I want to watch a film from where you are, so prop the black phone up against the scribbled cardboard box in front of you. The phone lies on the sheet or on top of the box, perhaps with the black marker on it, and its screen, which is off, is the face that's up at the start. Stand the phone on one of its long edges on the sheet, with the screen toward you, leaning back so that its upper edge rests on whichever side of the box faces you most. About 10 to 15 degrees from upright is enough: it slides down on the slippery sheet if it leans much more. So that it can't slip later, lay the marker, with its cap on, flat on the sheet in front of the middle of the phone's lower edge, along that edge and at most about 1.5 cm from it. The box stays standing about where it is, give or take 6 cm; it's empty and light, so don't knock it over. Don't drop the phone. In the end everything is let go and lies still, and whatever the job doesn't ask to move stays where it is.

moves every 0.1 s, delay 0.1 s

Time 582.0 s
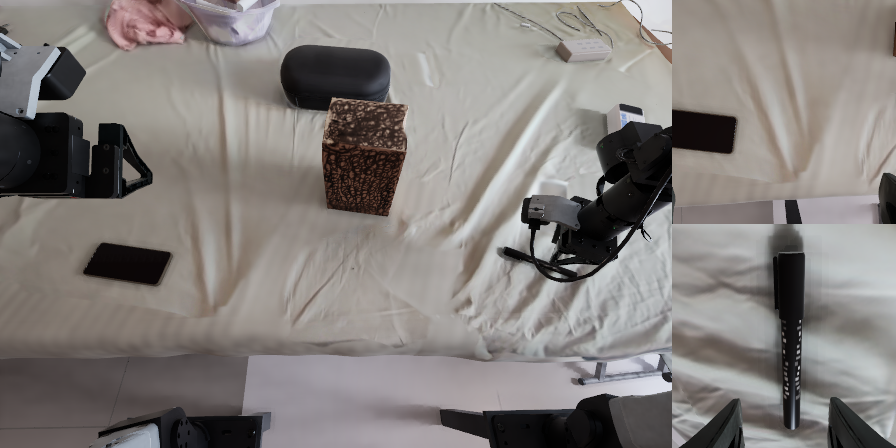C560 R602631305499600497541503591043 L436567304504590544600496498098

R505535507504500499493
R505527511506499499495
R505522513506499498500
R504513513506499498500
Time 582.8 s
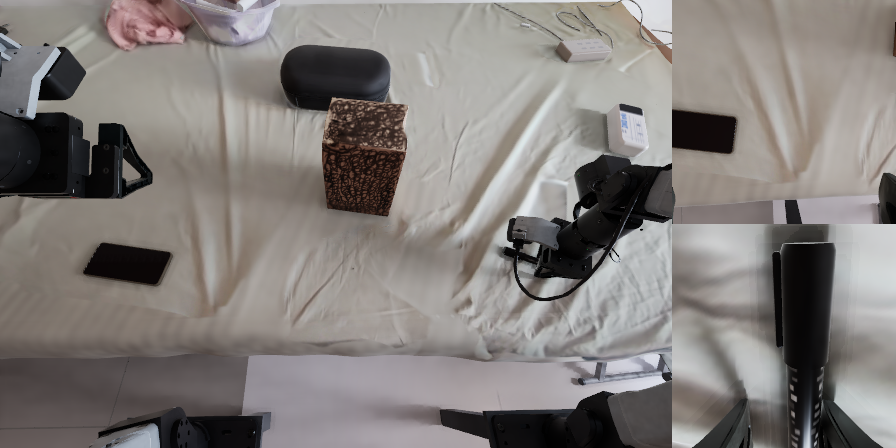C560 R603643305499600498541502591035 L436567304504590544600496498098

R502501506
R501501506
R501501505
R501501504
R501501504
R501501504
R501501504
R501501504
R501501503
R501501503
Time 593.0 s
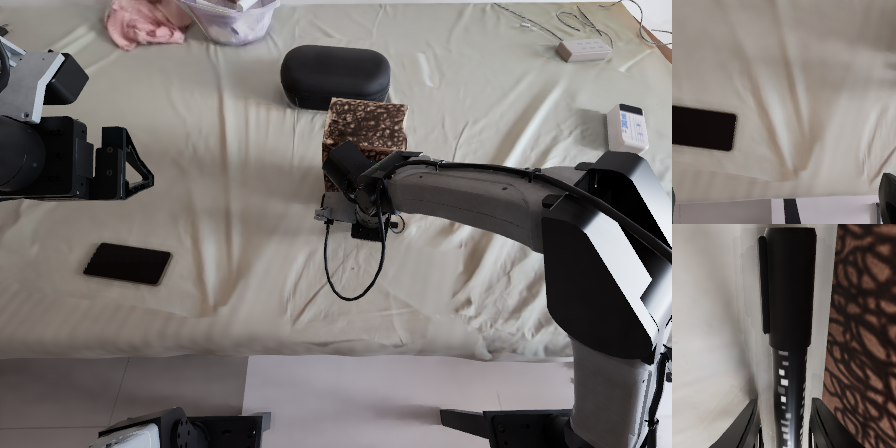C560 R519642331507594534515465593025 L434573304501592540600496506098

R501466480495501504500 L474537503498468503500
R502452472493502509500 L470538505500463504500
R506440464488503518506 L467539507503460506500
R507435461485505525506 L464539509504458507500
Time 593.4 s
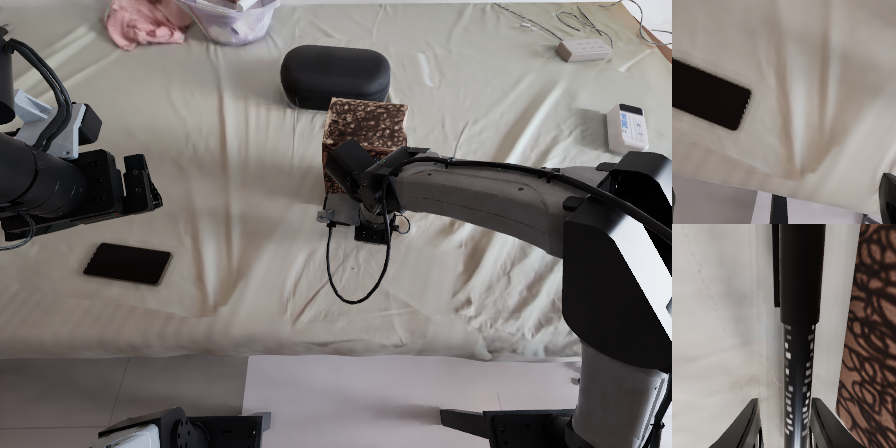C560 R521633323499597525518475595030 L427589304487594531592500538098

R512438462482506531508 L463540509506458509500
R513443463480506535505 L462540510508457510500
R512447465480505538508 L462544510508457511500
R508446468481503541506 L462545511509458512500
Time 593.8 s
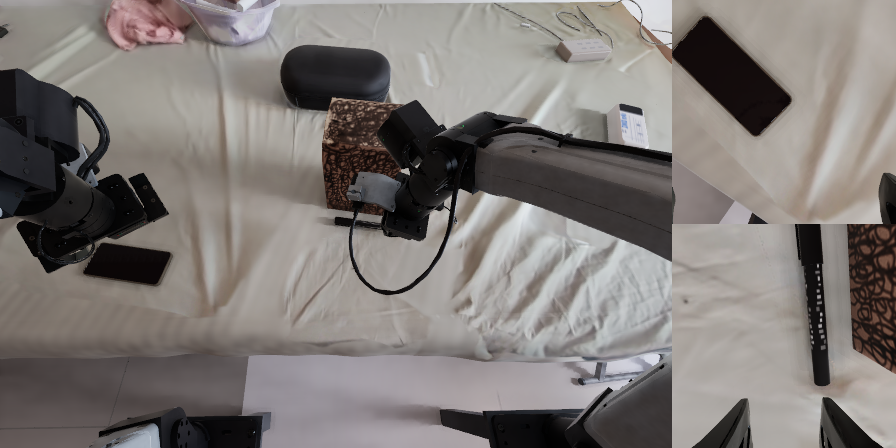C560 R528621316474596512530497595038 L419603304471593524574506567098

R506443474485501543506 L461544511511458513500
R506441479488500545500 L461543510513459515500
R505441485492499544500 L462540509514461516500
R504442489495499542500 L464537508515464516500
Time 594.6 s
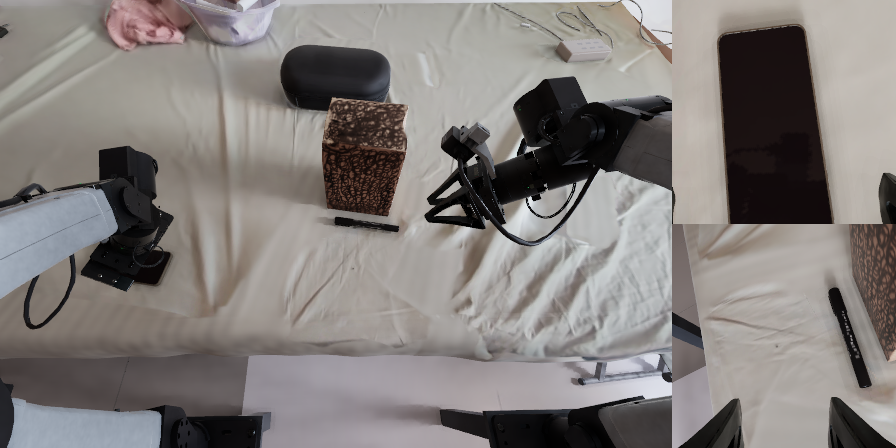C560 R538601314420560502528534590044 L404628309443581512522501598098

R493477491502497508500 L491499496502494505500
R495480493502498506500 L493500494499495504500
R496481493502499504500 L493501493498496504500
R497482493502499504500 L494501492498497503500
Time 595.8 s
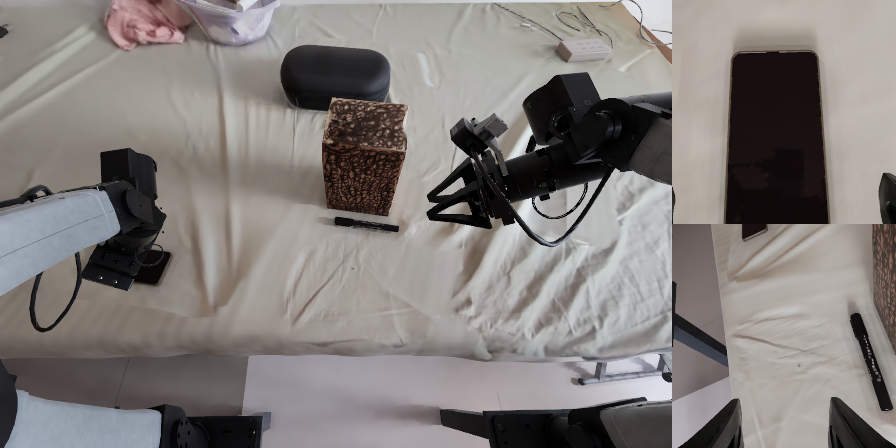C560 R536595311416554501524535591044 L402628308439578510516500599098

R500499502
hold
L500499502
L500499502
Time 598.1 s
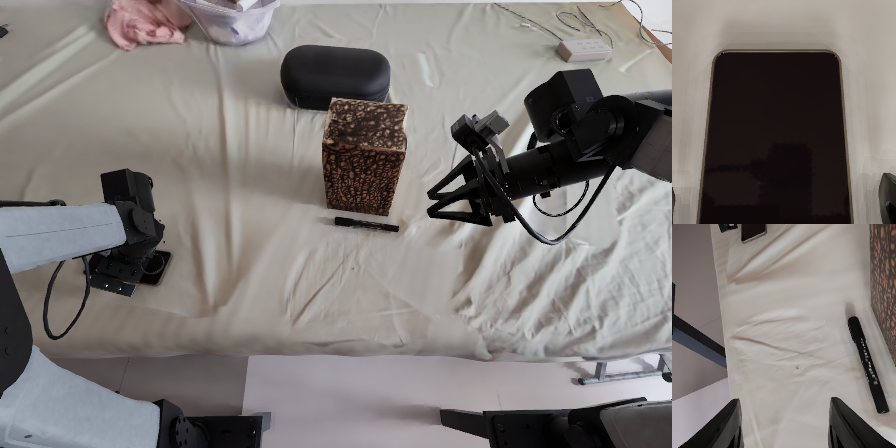C560 R536595312416554501524534591044 L395640310438577510514499599098

L503506497
L504507496
L504507496
L503505497
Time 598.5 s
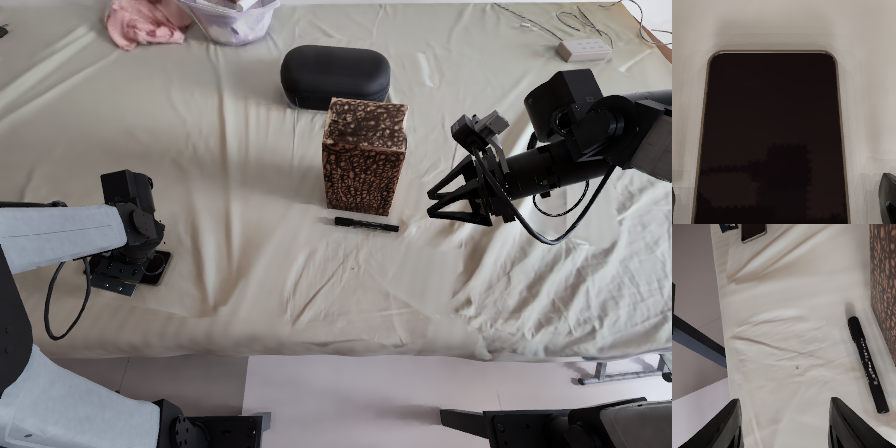C560 R536595312416554501524534591044 L395641309438578510515499599098

L502502500
hold
hold
hold
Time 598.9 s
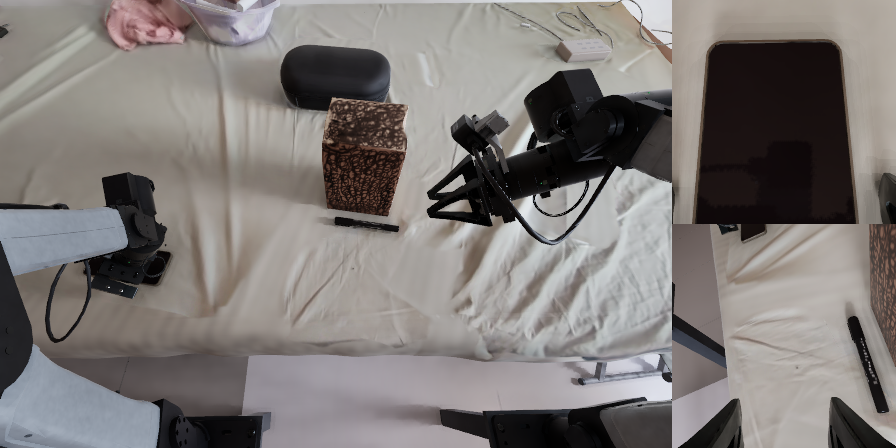C560 R536595312416554501524534591044 L395642309439578510516499599098

hold
L500500499499500500466
L500500499499500500466
L500500500499500500482
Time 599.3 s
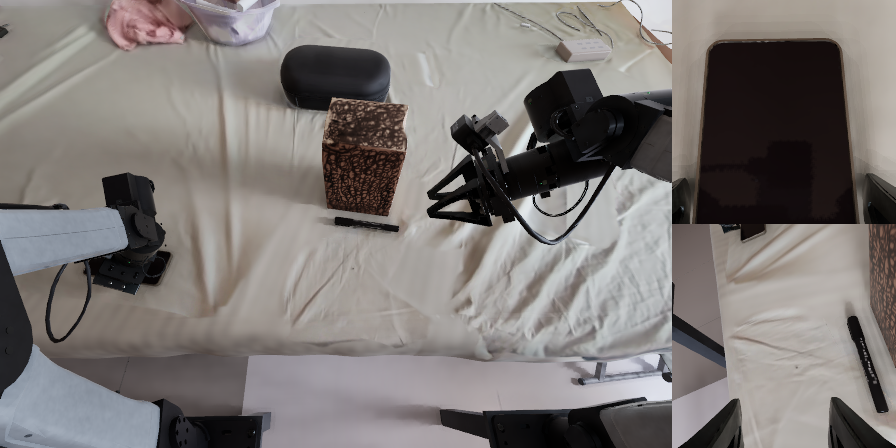C560 R536595312416555501524534591044 L395642309439578510516499599073

L500500499499500500493
L500500499499500500493
L500500499499500500493
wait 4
L500496500
L500493500
L502483501500502500490
L505474502500504500490
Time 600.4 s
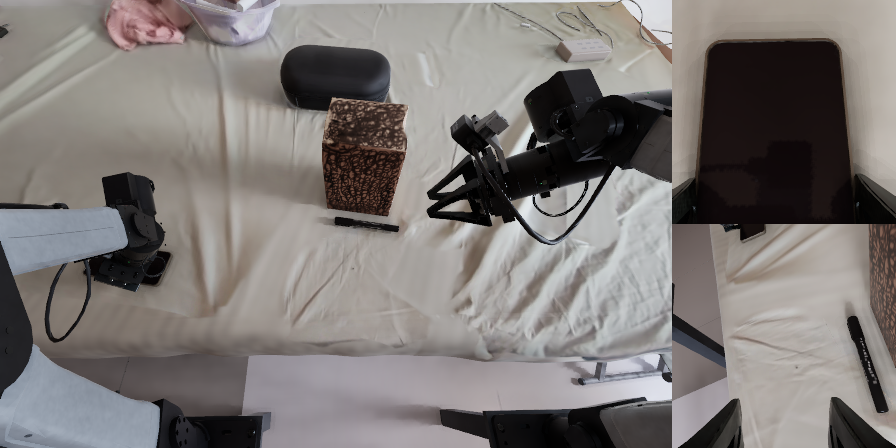C560 R536595312416555501524534591044 L396641308439579509516502599073

L515468503500512499490
L523462507501518499490
L532464512503527499490
L540471511502533499490
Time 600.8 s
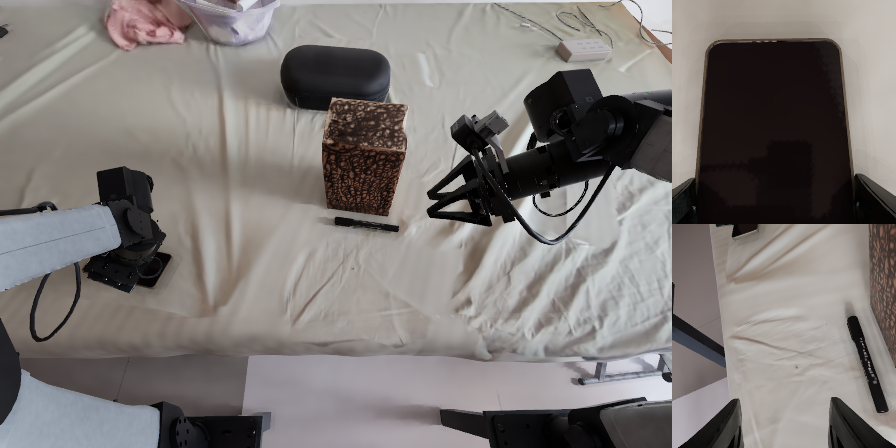C560 R536595312416555501524534591044 L402634308443581515530504595073

L544479509501537499490
L544481511501539500490
L544479514503540501490
L544477517505541502490
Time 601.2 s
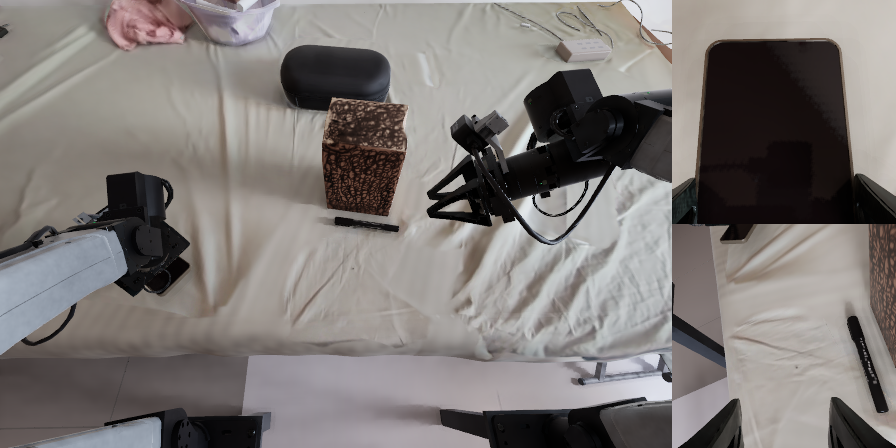C560 R536595312416555501524534591044 L418631306456584531567508573073

L544475519507541503490
L544475520509541504490
L544474520511541505490
L545474520512540506490
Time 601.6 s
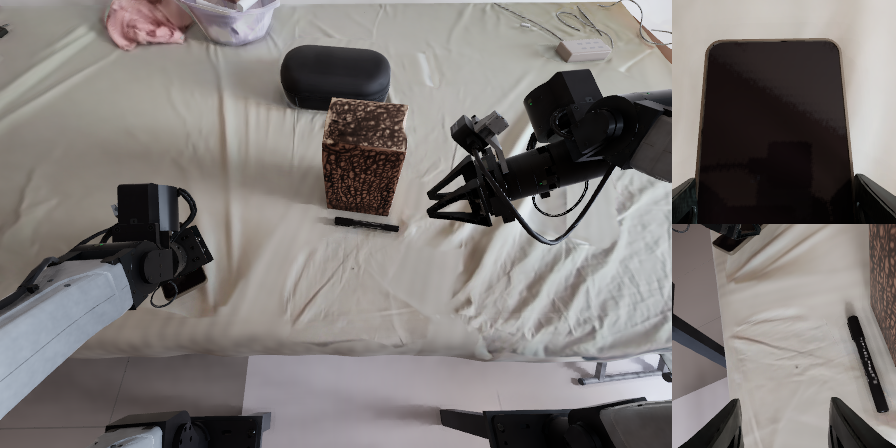C560 R536595312416555501524534591044 L429629306469584544589509545073

L546473521513540506490
L546471522515540506490
L546470522517540507490
L547469522518540507490
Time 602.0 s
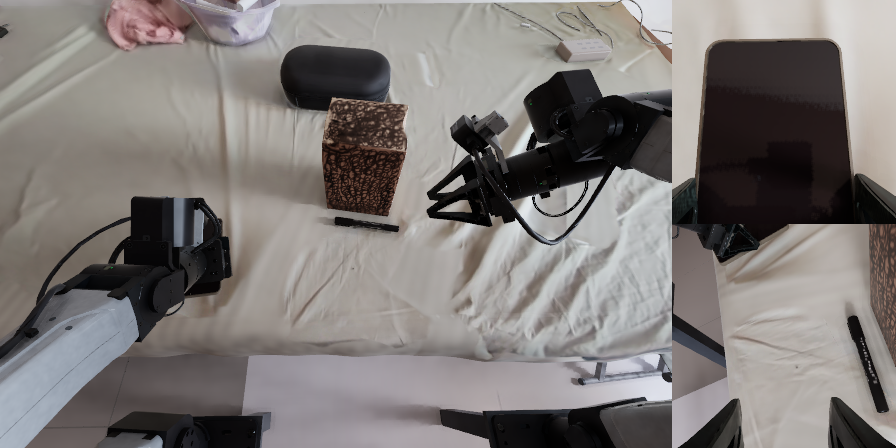C560 R536595312416555501524534591044 L442626307485582555599514507073

L548468522520540507490
L549466523521540507490
L549465522523540507490
L550463522524540507490
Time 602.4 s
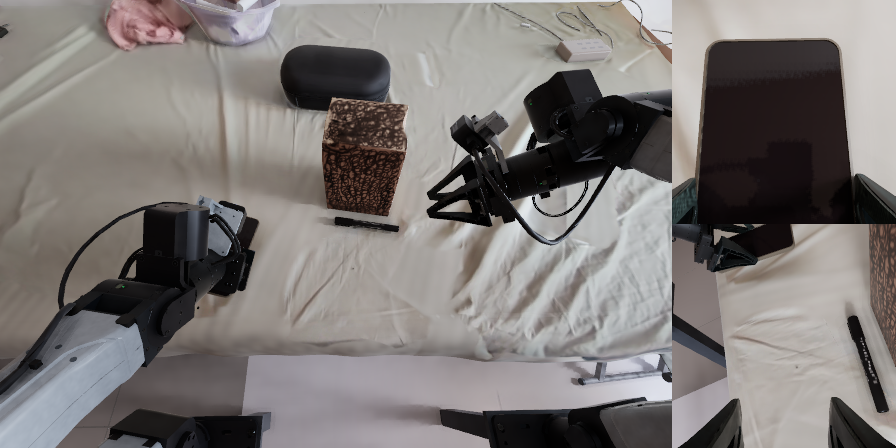C560 R536595312416555501524534591044 L455625308502578563593522470073

L551461521526539507490
L552460521528539507490
L553458521530539506490
L552457520531538506490
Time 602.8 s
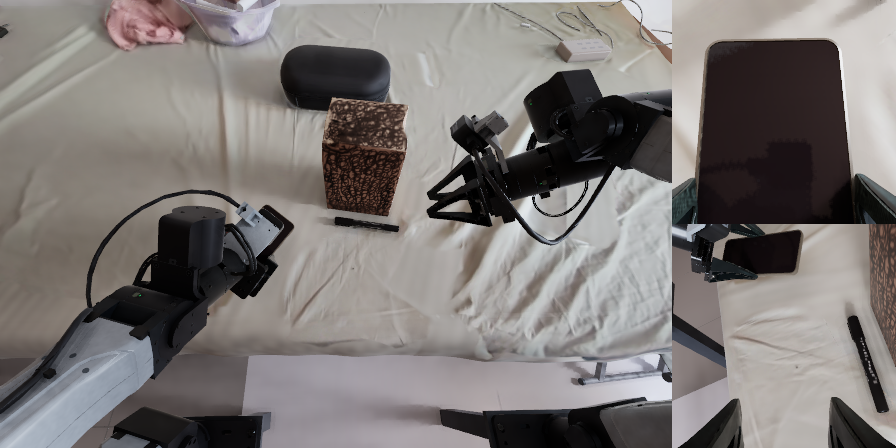C560 R536595312416555501524534591044 L467623309520572567573535441073

L553457519532538505490
L554458518532538505490
L554458516533538505490
L555456515535538504490
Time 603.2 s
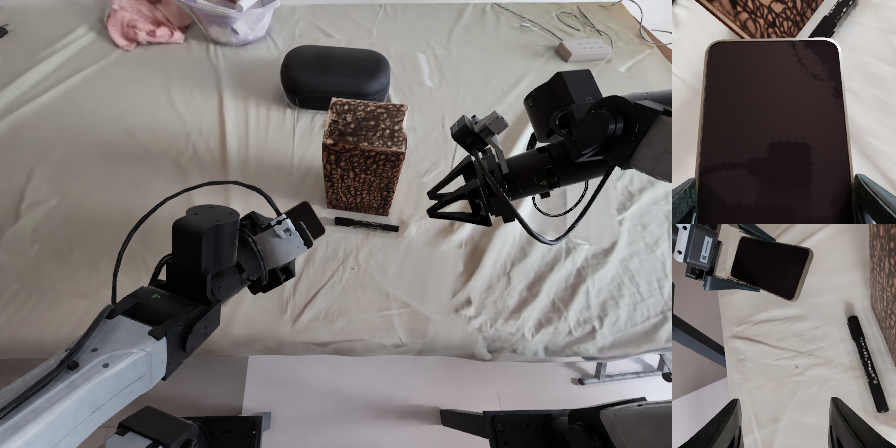C560 R536595312416555501524534591044 L481620311540563567541553426073

L556453514537537503490
L556451514538537502490
L556449513540536502490
L556445514541536501490
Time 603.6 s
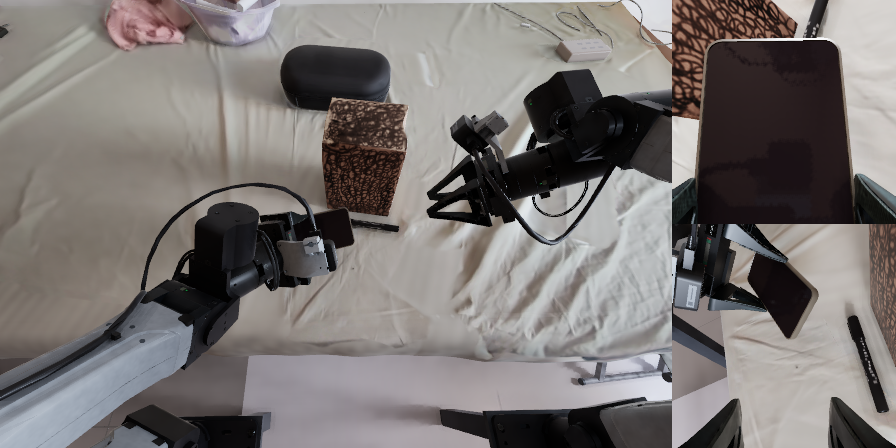C560 R536595312416555501524534591044 L491621311554557562513567427073

L555441514542534499490
L553438515542532496490
L544441512537527495490
L536445509532522494490
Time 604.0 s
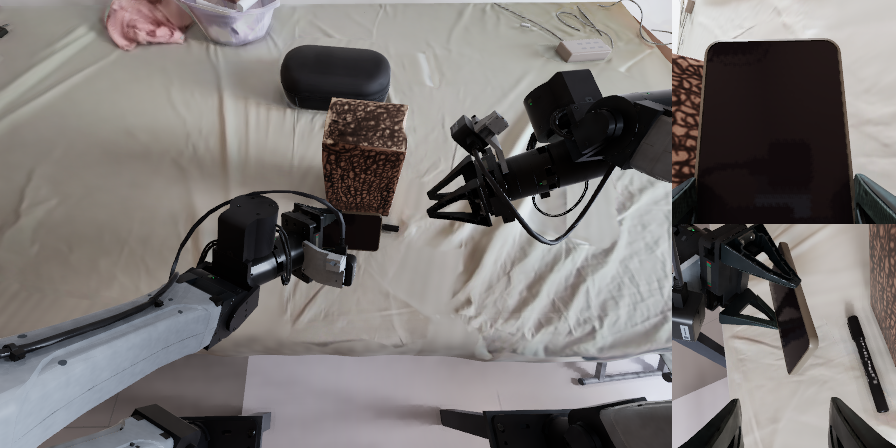C560 R536595312416555501524534591044 L503618313569547555490582443073

L526449506525515492490
L520453505521511491490
L516457505517508491490
L514459505515506491490
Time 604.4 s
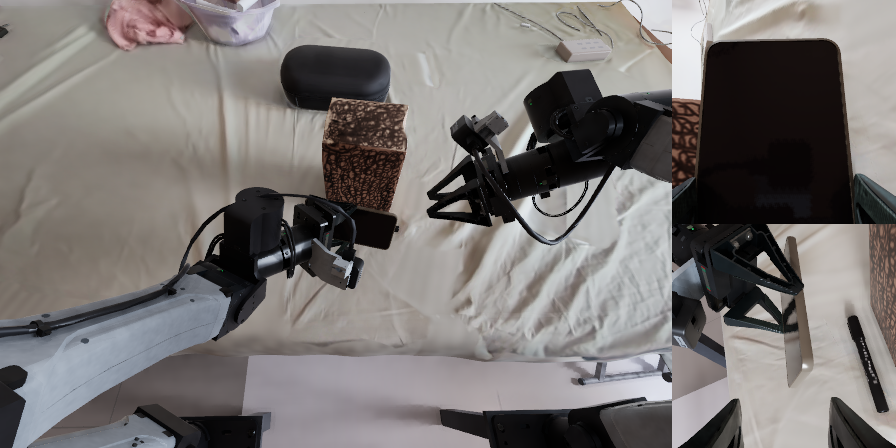C560 R536595312416555501524534591044 L506615314573542553485587453073

L513460505514506491490
L513460505514505491490
L512462505513505492490
L509468505511503493490
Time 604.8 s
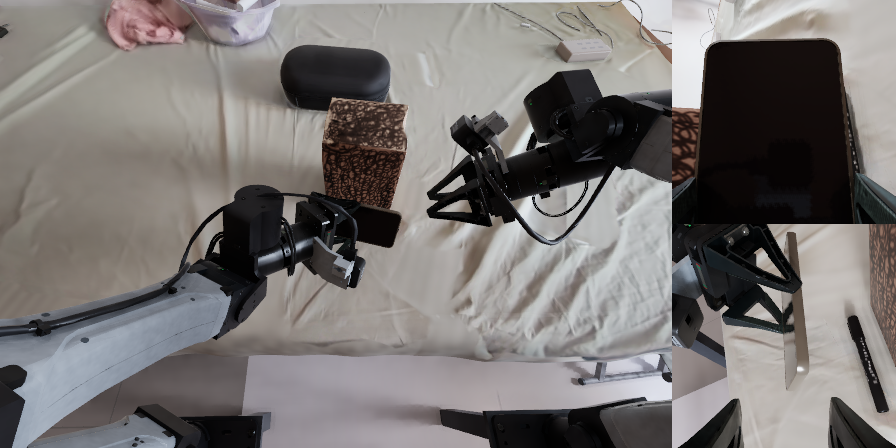C560 R536595312416555501524534591044 L508611314577537552486589457073

L505476504509501495490
L502483503506500496490
L500489501504500498490
L499494501
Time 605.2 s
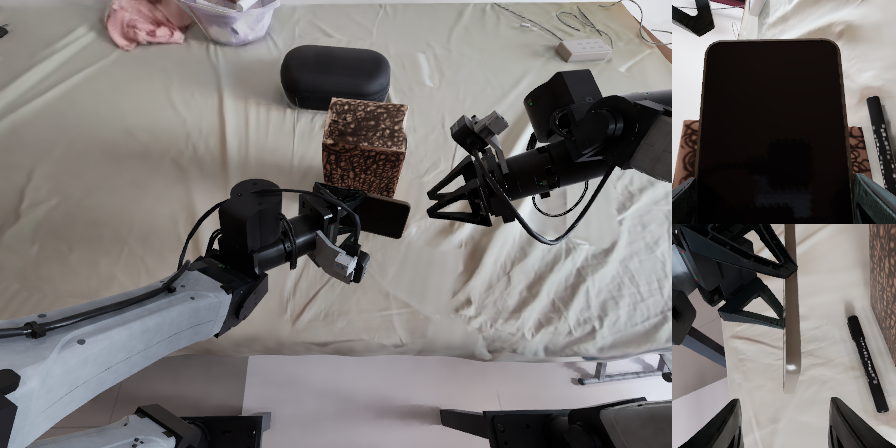C560 R536595312416555501524534591044 L510606315579530553489593464073

L499498501
L499502501
L499503501
L499502501
L499502500
L499502500
L499502500
L499502500
L499502500
L499502500
R495503500 L499502500
R491505501
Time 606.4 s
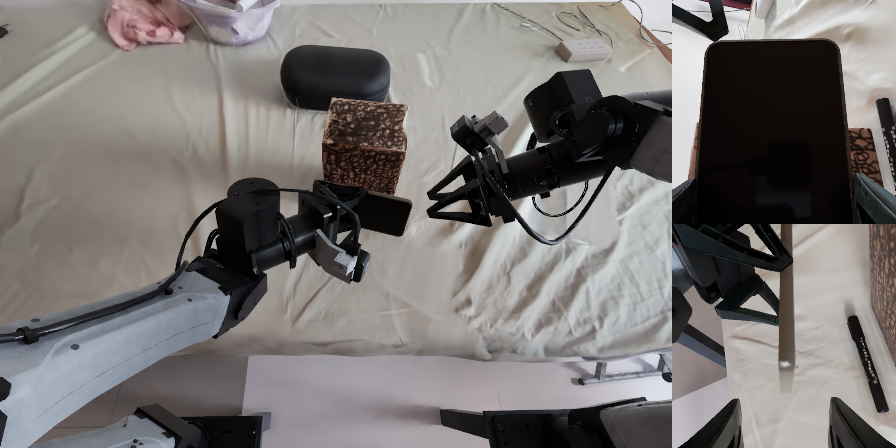C560 R536595312416555501524534591044 L510605315579530553489593465073

R480511501501500500494
R472515503502501499494
R470516505502502499492
R473513509503503500495
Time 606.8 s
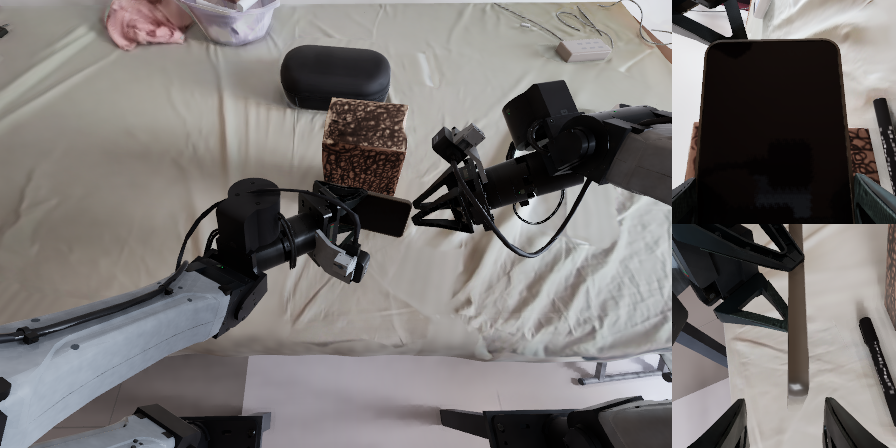C560 R528600310417555498522536591036 L510605315579530553489593464073

R482507512504503500494
R488504511504503500500
R494501509503502500500
R497500506503502500500
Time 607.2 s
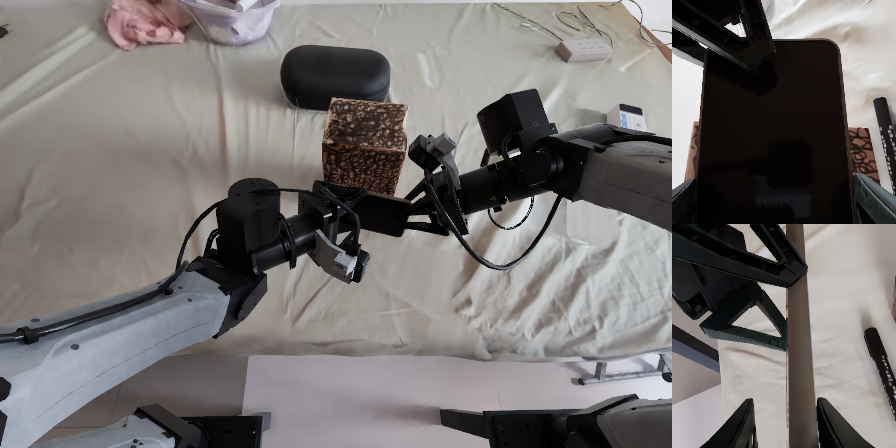C560 R524603312417555501524535591031 L509605315579530553489593464073

R498499505
R498500504
R498499503502500500470
R498499502502500500470
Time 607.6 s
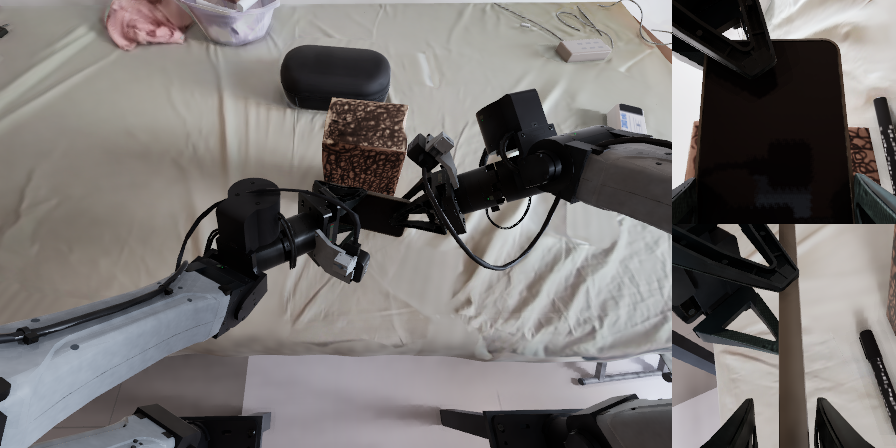C560 R524603312417556503526534590011 L509605315579530553489593464073

R499499502501500500489
R498498501502499501492
R498498500502499501492
R498498501502499501492
R498498501
R498498500
R498498500
R498498500
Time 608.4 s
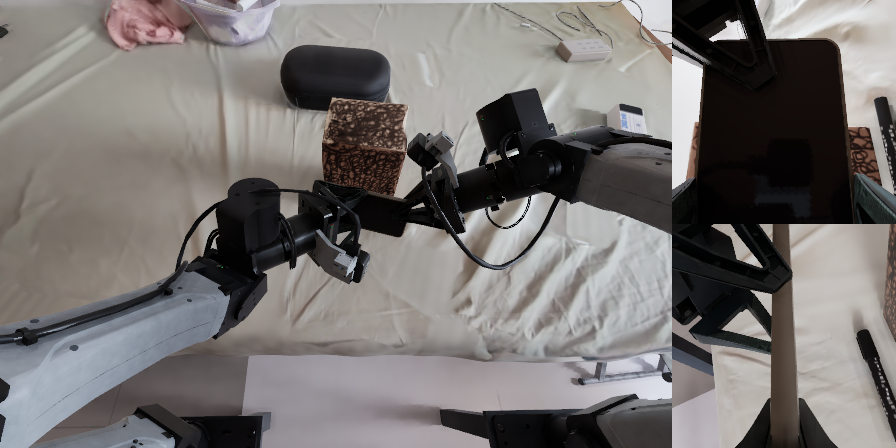C560 R524603313417556503526534590010 L509605315579530553489593465073

R499498500
R499498500
R499498500
hold
R499498500
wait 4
L501500500499500499527
L501500500499500499527
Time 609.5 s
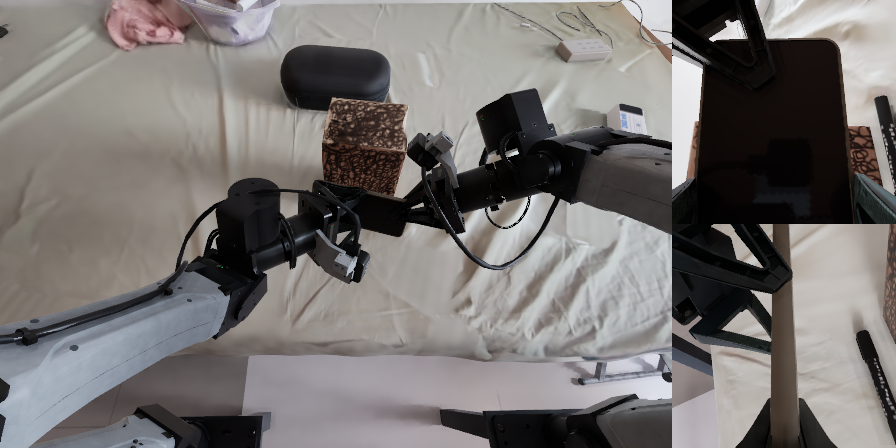C560 R523603313417555503525533591010 L509605315579529554489593465080

L501501500500500500518
R504499501497502500492 L500505498
R504500501497502500492 L499507498
R504500501497502500492 L499507499
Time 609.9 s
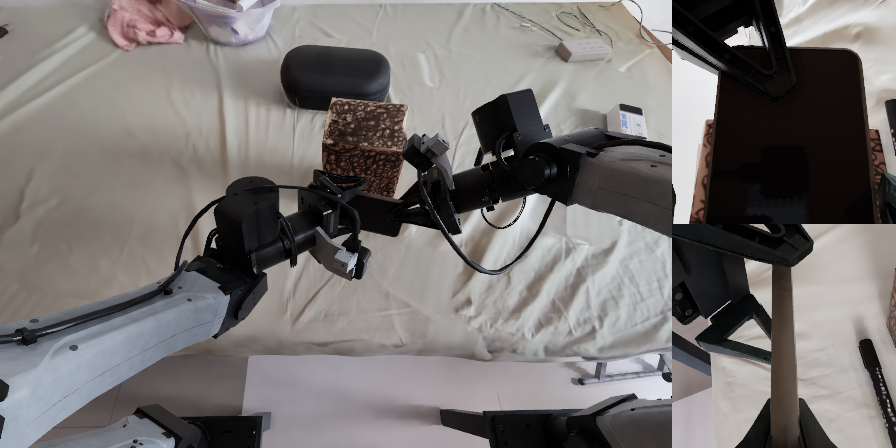C560 R522603312416555503523531592010 L510604316579528554492593465098

R504500500497502500492 L496506497
R503500500497502500492 L493505494
R501500499497501500492 L485502489
L478501483
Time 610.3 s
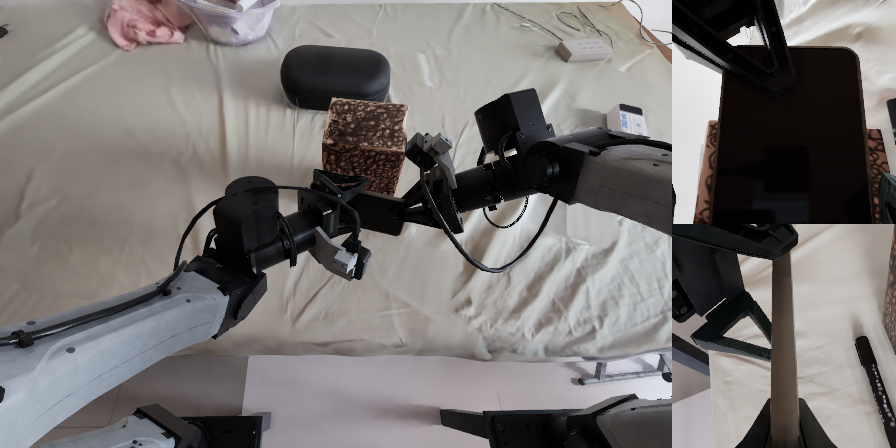C560 R523603313417555503524532592010 L508601314580526555492594467098

R501504496 L467499479497500502500
R502509494501499499492 L462497476496501503500
R506523492503498499492 L459498474495502503500
R509533493507497499492 L459502472494503503500
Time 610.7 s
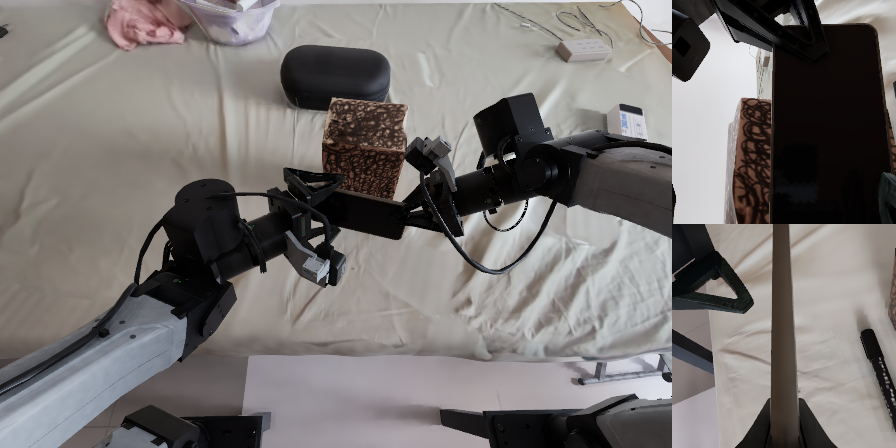C560 R524606310417556501525535590010 L497594311578523558494596471098

R513540505511495499492 L469511474492503504500
R514542517515494499492 L479517477490504503500
R514540530516494500492 L491522482489505503500
R514537533515493500492 L496523488490503502500
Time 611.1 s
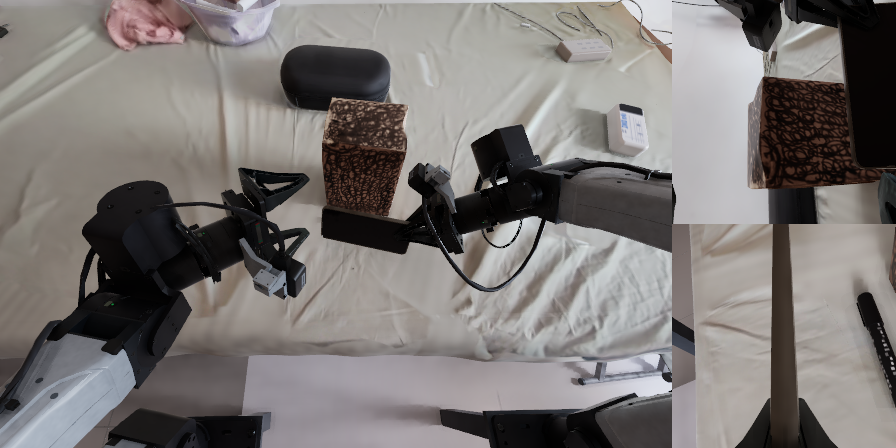C560 R530622313419558502523529593010 L488591306579524557492595470098

R510526528513493501492 L499520491492503502500
R505512526512494501492 L499516494494501502500
R500499519511495502492 L498515495495501502500
R497494513509495503492 L498514496495500501500
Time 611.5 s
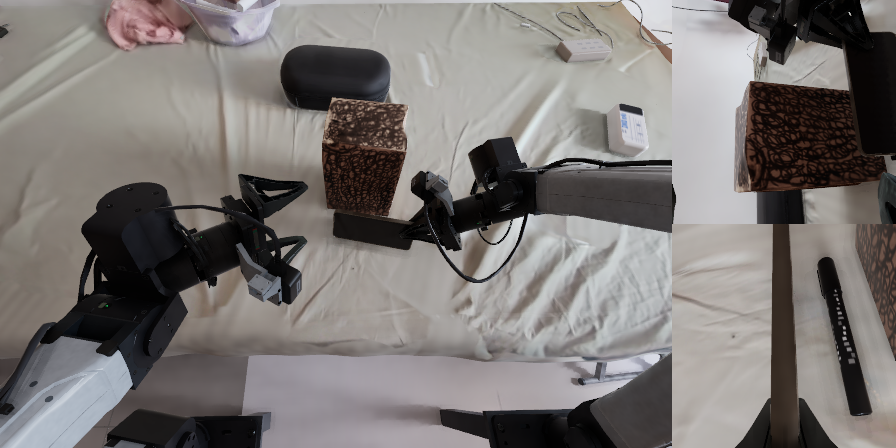C560 R533628319419559503521524595010 L488592305579526555491594468098

R497495507506496502492 L498512496496500501500
R497497505504497502492 L499510497497500501500
R497497504503498502492 L499505499
R497497504503498502492
